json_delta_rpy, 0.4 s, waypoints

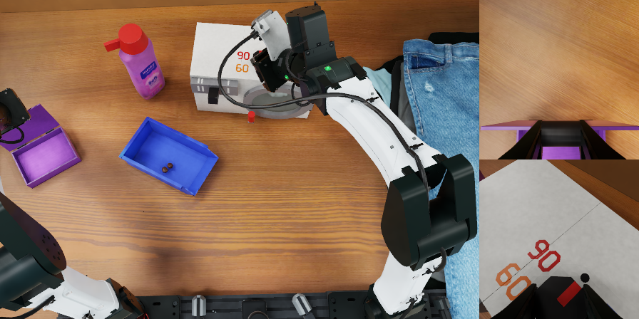R 489 -22 186, 58 48 -66, 64 -77 0, 30. L 391 495 148, 46 29 -84, 52 -85 0, 24. Camera 28 28 894, 33 -1 -95, -2 -100 0

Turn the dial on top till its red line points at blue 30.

{"right": {"rotation": {"roll": 0.1, "pitch": 0.0, "yaw": -0.1}, "grip": 0.25}, "left": {"position": {"x": -49.7, "y": -30.6, "z": -7.0}, "rotation": {"roll": 0.1, "pitch": -0.1, "yaw": -0.1}, "grip": 0.19}}
